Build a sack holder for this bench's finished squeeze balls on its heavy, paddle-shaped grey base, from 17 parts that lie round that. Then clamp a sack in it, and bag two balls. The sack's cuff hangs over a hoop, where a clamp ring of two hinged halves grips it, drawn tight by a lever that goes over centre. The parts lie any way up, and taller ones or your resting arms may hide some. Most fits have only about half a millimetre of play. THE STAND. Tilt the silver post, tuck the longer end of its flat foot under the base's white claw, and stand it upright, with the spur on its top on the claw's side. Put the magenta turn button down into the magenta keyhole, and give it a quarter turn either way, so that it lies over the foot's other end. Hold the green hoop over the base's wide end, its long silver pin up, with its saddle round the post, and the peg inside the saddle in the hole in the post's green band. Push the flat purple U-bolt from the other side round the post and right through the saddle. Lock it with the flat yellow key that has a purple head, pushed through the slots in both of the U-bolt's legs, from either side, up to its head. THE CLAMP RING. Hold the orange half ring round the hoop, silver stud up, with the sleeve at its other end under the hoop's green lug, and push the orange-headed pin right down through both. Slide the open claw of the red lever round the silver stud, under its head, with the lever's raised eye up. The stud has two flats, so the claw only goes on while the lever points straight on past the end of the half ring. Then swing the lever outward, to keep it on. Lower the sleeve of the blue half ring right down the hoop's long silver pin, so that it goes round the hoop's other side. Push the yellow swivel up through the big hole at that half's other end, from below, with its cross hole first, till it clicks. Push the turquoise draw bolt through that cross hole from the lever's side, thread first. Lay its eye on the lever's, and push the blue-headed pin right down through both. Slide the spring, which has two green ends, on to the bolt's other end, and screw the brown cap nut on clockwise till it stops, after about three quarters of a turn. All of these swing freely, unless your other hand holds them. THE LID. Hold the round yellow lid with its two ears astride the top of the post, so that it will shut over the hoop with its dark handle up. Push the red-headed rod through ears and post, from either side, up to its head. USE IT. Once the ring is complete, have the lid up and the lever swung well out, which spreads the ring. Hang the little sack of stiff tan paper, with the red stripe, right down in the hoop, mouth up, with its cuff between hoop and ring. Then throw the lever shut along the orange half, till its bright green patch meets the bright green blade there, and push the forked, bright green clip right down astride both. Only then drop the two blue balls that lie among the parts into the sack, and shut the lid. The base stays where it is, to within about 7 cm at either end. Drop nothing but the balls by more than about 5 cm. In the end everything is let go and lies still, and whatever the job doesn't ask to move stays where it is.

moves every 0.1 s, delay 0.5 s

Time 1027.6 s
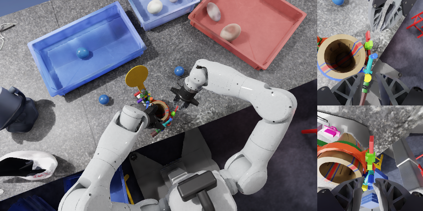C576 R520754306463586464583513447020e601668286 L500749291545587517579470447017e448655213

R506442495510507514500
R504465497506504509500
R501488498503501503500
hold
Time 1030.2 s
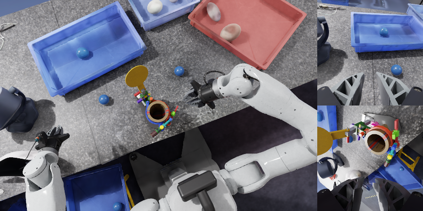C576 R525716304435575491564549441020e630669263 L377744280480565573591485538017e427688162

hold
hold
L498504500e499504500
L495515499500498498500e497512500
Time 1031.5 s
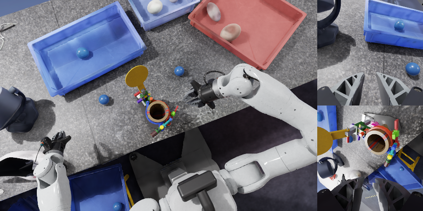C576 R525716304435575491564549441020e630669263 L373773281477567570585478549017e422711166

L554523557497511508500e503516552
L549514550497511509500e504509548
L541506542498510509500e505503541
L528501531499508508500e504500530
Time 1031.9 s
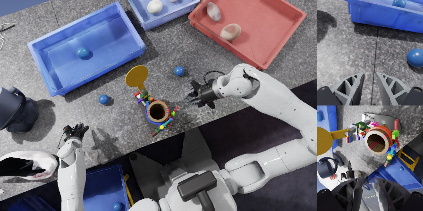C576 R525716304435575491564549441020e630669263 L391798300482572567588481543017e420727182

L516500518500505506500e503499518
L505500507e501499507
hold
hold
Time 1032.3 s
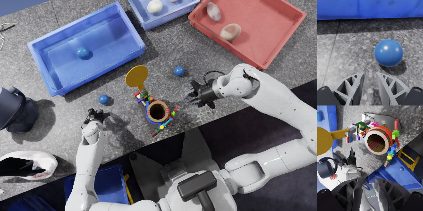C576 R525716304435575491564549441020e630669263 L411805320484572567595494530017e421733199

hold
hold
L499500500500500500540
L500500500500500500540
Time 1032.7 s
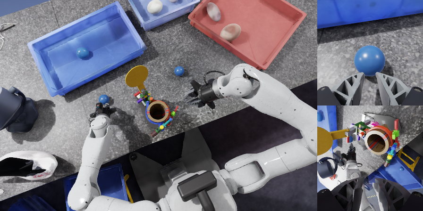C576 R525716304435575491564549441020e630669263 L415805325483572568597499525017e422733206

L500500500500500500540
L500500500500500500528
L500500500500500500515
L500500500500500500505
hold
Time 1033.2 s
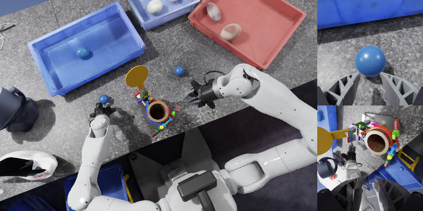C576 R525716304435575491564549441020e630669263 L415805325483572568597499526050e422733206

hold
hold
hold
hold
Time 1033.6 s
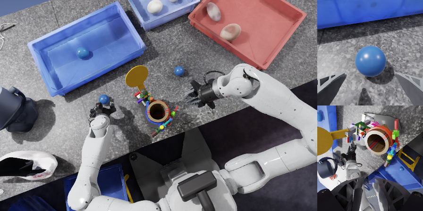C576 R525716304435575491564549441020e630669263 L415805325483572568597499526077e422733206

L499501505
L498502509500499500500
L498503510
L498503508
L498502506
L498503505
L498504504
L498505504
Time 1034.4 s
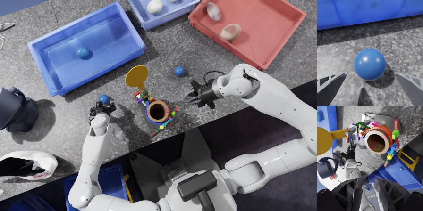C576 R525716304435575491564549441020e630669263 L414806328482571568596499526077e423733208

L498505504
L498504504
L498503503
L498503503
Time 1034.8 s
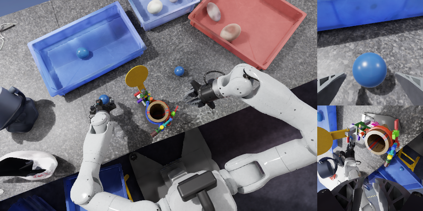C576 R525716304435575491564549441020e630669263 L414807330482571568596499526077e424734211

L499503503
L499502502
L499502502
L499503503
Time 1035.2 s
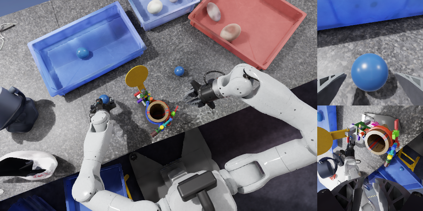C576 R525716304435575491564549441020e630669263 L413809332482572568596499526077e425735213

L499503503
L499503502
L499503502
L499503502
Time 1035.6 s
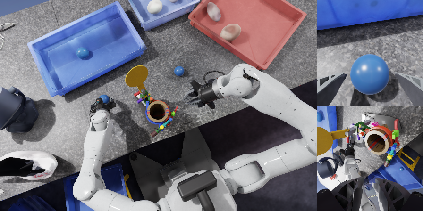C576 R525716304435575491564549441020e630669263 L413810333482572568596499526077e425735214

L499503502
L499503502
L499502501500499500460
L499501500500499500460
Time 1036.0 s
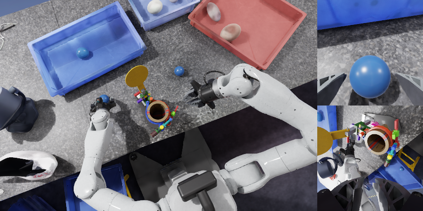C576 R525716304435575491564549441020e630669263 L413811334482571568596499526077e426736215

L500501500500500499460
L500501499500500499460
L500501499500500500460
L500501499500500500460
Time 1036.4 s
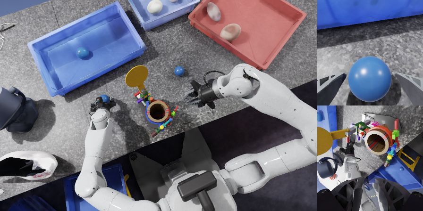C576 R525716304435575491564549441020e630669263 L412811335482571568596499527064e427736217

L500501499
hold
hold
hold
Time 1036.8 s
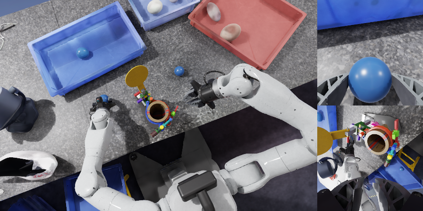C576 R525716304435575491564549441020e630669263 L412811335482571568596499527056e427736216

L500494500
L500488500
L500484501
L500480503
L500480503
L500481503
L499487504
L499493503
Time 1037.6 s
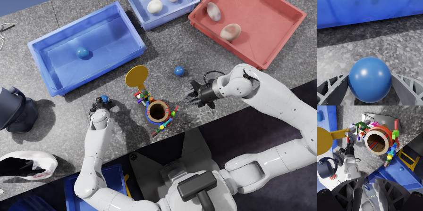C576 R525716304435575491564549441020e630669263 L413809334482572567596499527056e426735216

L500496502
L500496502
L500496502
L499496502
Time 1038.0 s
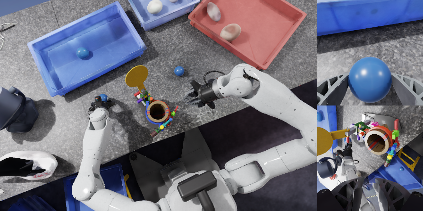C576 R525716304435575491564549441020e630669263 L413804334482572567596499527056e425734215

L499497502
L500498501
hold
L496501497500499499490e499501497
L485504486501496496490e497504486
L469508469503492493490e493506470
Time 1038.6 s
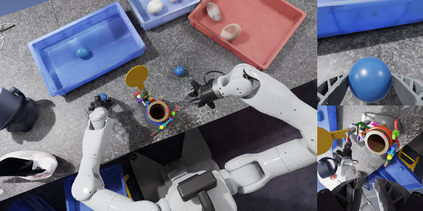C576 R525716304435575491564549441020e630669263 L413804335482572568596499527056e425733215

L453508453505489492490e491506454
L440502440506488493490e492502444
L431490430507487495490e493494437
L425474424508488499490e496483435
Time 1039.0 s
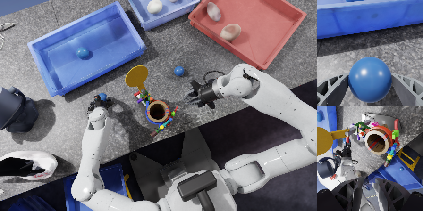C576 R525716304435575491564549441020e630669263 L410803333483571568596496529056e424734210

L427458425507491504490e499471438
L436442433506494509490e501460446
L450430447505499513490e503453456
L468426465504503514490e505450469
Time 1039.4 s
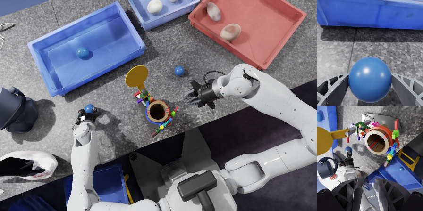C576 R525716304435575491564549441020e630669263 L387803310478567571589484543056e421732191

L485430481502506513490e506453481
L498440495501508511490e505458490
L506456505499509509490e503465499
L507477506499506506490e502479502
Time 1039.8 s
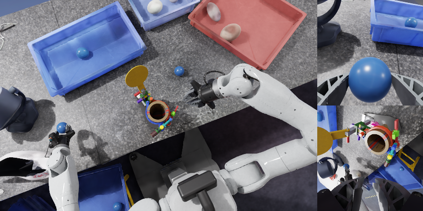C576 R525716304435575491564549441020e630669263 L360780283465557575587489549056e421719170

L504494502499502502490e501493501
hold
hold
hold
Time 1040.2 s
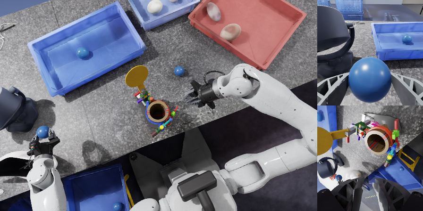C576 R525716304435575491564549441020e630669263 L356756278464549579591501541056e423704163

hold
L501496501500501501490e500497500
L506485505500504504490e502488502
L516469514499509507490e503474505
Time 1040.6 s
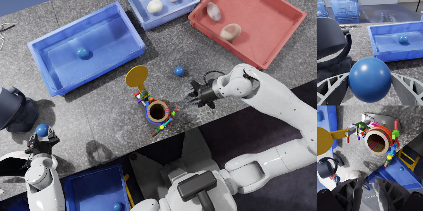C576 R525716304435575491564549441020e630669263 L358752279465549580592504538056e423699163

L531459525497515509490e505463512
L551457539495521511490e507456521
L576466552493527511490e508453532
L605482562491534510490e510454545
L632503562488539507490e512459558
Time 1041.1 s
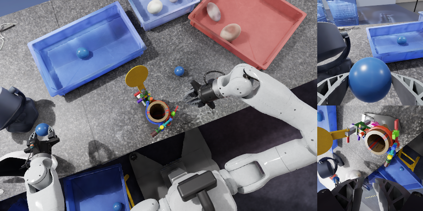C576 R525716304435575491564549441020e630669263 L360746282467548581594509532056e424693165

L652525553485542504490e514468566
L665542535484543500490e515479571
L600531514490525499490e509492543
L597533499490524497490e510498541
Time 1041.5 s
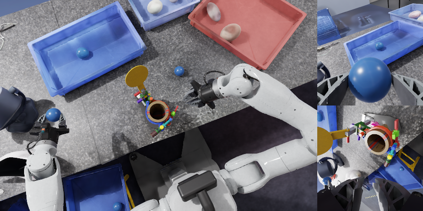C576 R525716304435575491564549441020e630669263 L384732298487551585597524501056e427678174

L620540488487531495490e514501552
L635542475486535493490e516505555
L599532472489525493490e513508541
L558518480494515495490e508506524
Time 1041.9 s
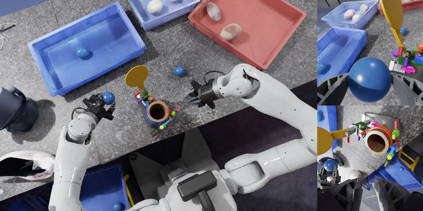C576 R525716304435575491564549441020e630669263 L447742316532567567578522442056e433666201

L522507491497506498490e503503509
L504502498
hold
hold
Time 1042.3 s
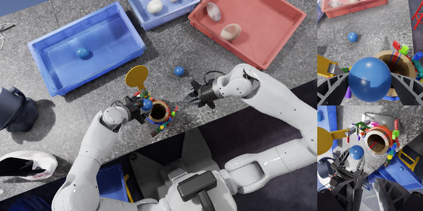C576 R525716304435575491564549441020e630669263 L492756309559572537549505413056e438666217

hold
L499504501
L499507501
L500508500
